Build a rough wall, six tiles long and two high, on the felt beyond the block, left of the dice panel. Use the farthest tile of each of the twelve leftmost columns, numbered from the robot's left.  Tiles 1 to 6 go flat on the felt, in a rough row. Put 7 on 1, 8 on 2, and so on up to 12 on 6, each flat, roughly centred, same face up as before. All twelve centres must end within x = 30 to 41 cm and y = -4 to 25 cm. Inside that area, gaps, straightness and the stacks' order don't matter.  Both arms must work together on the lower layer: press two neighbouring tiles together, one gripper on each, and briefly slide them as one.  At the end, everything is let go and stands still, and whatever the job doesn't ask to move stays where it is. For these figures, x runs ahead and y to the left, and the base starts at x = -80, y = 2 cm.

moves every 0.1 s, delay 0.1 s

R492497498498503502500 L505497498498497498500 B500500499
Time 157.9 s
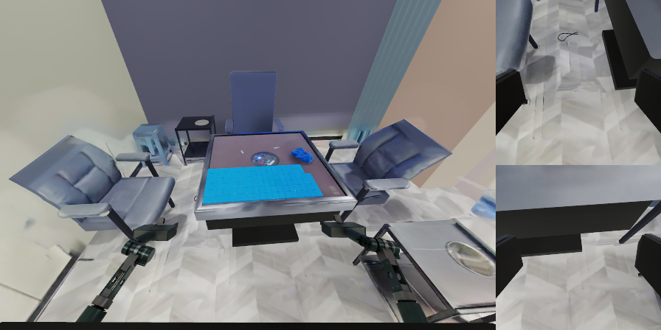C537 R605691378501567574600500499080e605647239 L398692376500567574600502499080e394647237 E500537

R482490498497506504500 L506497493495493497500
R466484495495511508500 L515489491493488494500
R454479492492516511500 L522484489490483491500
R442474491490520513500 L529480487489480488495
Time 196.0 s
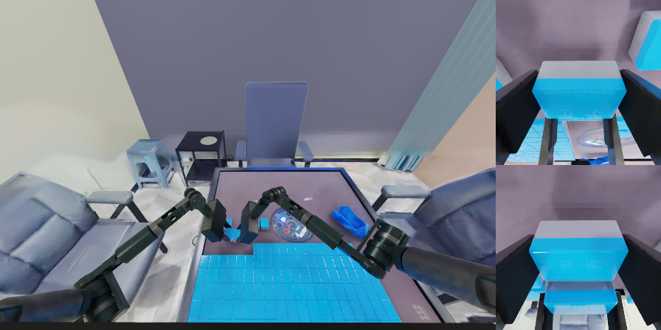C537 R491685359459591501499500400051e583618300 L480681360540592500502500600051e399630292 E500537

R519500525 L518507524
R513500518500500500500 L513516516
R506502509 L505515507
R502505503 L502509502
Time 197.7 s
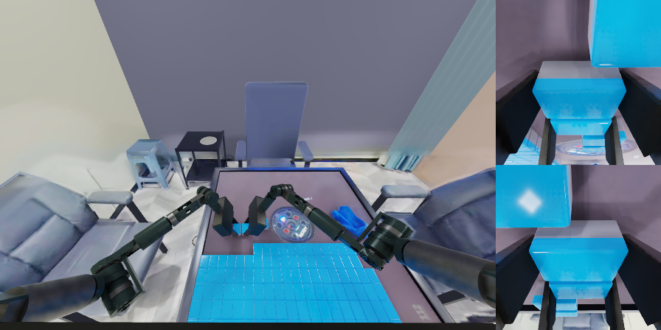C537 R497690368459591500499500400051e583615303 L486690367541591501499500600051e406626298 E500537

R496500500 L504501500e496494507
R496500499 L503501500
R497500502 L502501502
R499500504 L501500504
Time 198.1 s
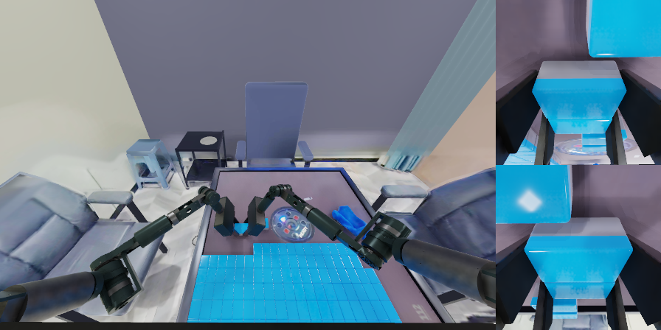C537 R496690368460591500500500400051e582614304 L487690368541591501500499600051e405624299 E500537

R499500506 L500500506
R499500508 L500500508
R499500508 L500500509e500490510
R500500508 L501500509e499489511
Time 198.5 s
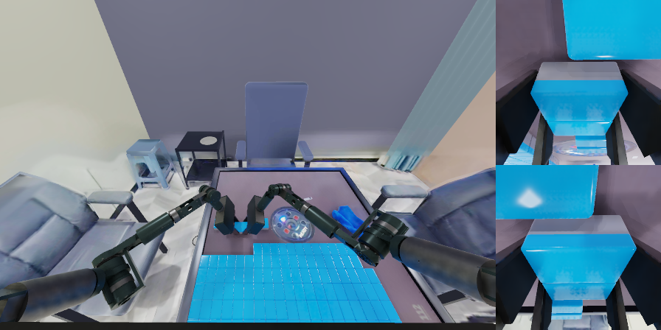C537 R496691370459591500500500400051e579612305 L487691370541591501500500600051e406623301 E500537

R500500508 L500500508
R499500508 L500500508
R499500507 L500500507
R499499506 L500500507
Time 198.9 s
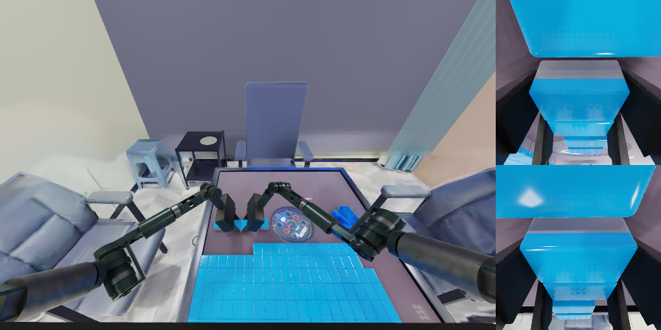C537 R496691373459591500500500400051e576609306 L487691373541591500500500600051e407619304 E500537

R499500503500500500514 L500500504500500500514
R500500501500500500513 L500500501500500500513
Le496496504
Le496496504
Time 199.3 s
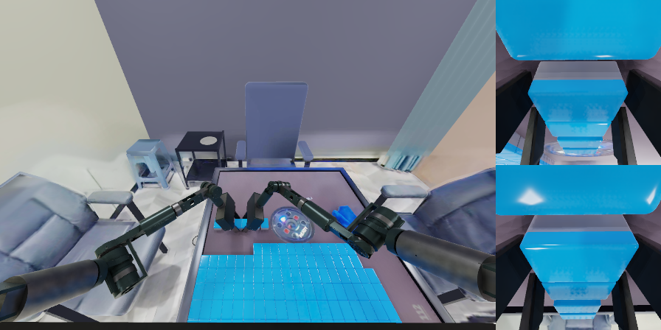C537 R495691374459591500500500400065e575607307 L488691374541591500500500600065e407618305 E500537

hold
hold
hold
hold
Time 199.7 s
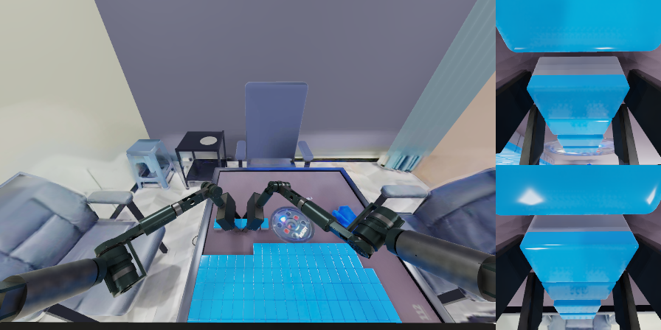C537 R495691374459591500500500400065e575607307 L488691375541591501500499600065e407617306 E500537

R500494500 L501494500
R500488499 L501487499
R500481500 L501480500
R500478500 L500477500
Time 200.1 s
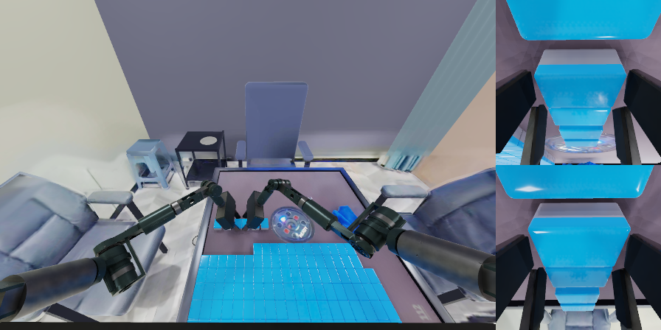C537 R495686374459591500500499400065e577608307 L488686374540591500500500600065e406617306 E500537

R507487498 L503486498
R514497495501500499500 L505497495500500501500
R527502488500500497500 L511500488
R537501483500500496500 L516500482499500502500e503502499
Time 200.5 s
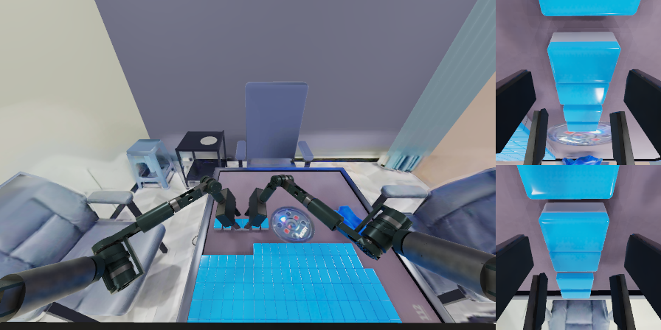C537 R499682373460592500500500400065e584610307 L489682373540592501499499600065e406617307 E500537

R548502479500501495500 L519500477499501503500e506503497
R554502476500501495500 L521500475500501503500
R559503474500500494500 L525500472500501503500
R561503473500500494500 L525501471500501503500
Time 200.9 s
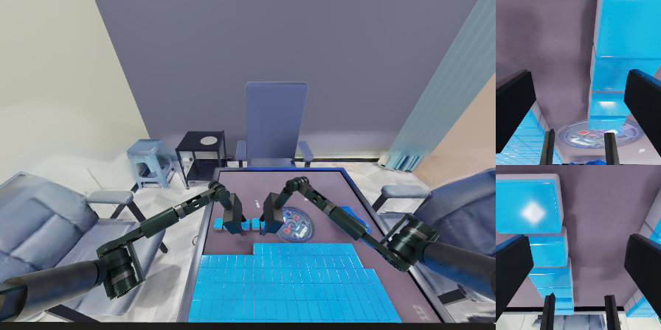C537 R522682362468595500499500400065e605618301 L498682362535594500500500600064e410619304 E500537

R560502474500500494500e547513477 L525500472500501503500
R558502475500501494500e543511475 L524501472500501503500e523513484
R549501477500501496500 L521500476e524514482
R544501480500500496500 L520501477499500501500
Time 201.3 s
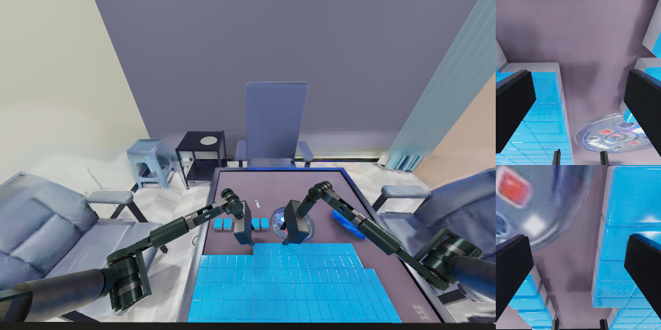C537 R545682351475597500499500400065e623622293 L508683351531595500501500600064e416622300 E500537

R531502486500500497500 L514501484
R520503491 L509501489500501501500
R509502496 L504501494e509505492
R504501499 L502501498e508504493
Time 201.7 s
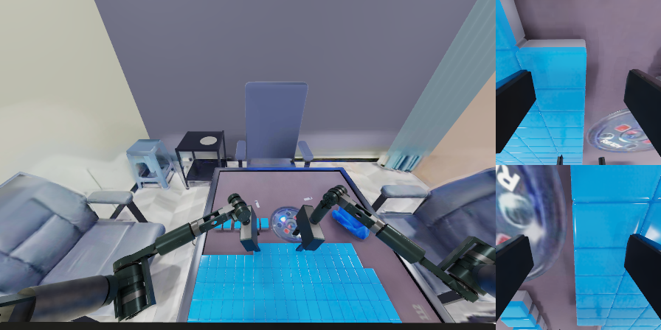C537 R554683347478598500499500400065e632622289 L511683347529596500501500600064e420624298 E500537

L502501498
hold
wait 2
R499505499500500499500 L501504500500499500500
R499510499 L502509500
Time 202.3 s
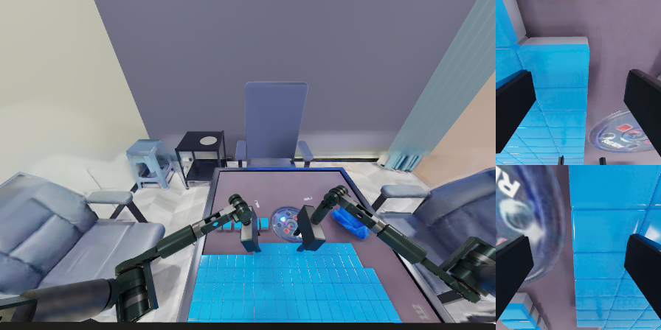C537 R555683347478598501499500400065e632622288 L511683347530596500501500600064e422625296 E500537

R499509499 L501509499
R501507499 L499507499
R501503503 L498504503e505502496
R502501506 L498502505e506500498
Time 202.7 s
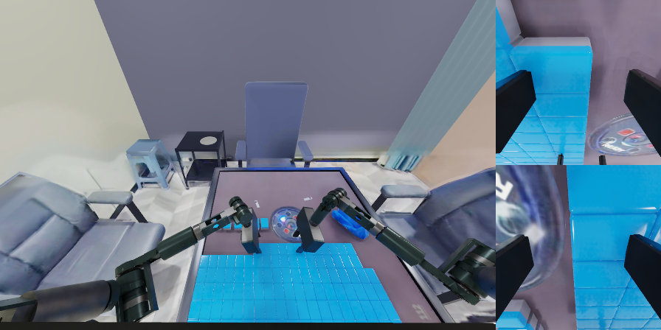C537 R555686347478598501499500400065e631622288 L512685347530595500500500600064e422626295 E500537

R501500509 L500501508
R501500510 L500500510
R500501512 L500500512
R500501512 L500500512
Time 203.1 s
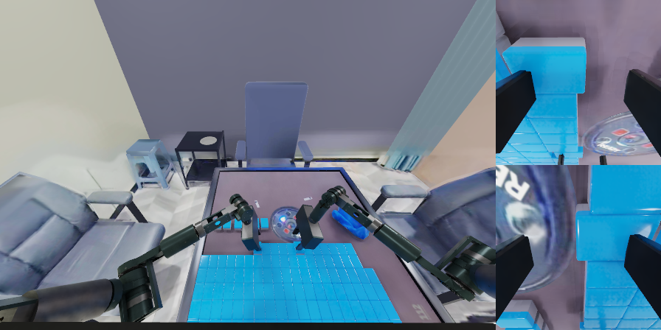C537 R555686351478598500499500400065e630622289 L512686350530595500500500600064e424624296 E500537

R500500512 L499500512
R500500512 L499500512
R500496508 L500496509
R500491505 L500491505e497492509
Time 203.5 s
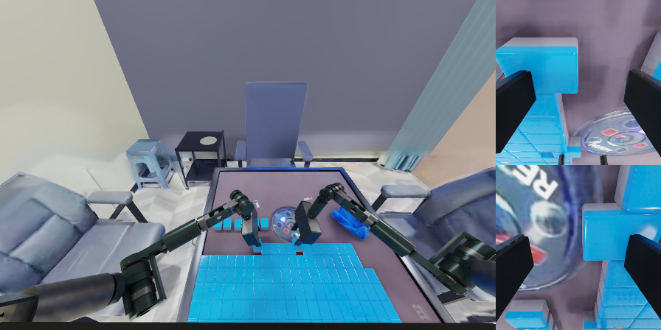C537 R555686356478598500499500400065e628621292 L512685355530595500500500600064e425622298 E500537

R501491492 L499491492e492501502
R502493481 L497493481
R503498480 L499498479
R503501483e505507488 L499502483
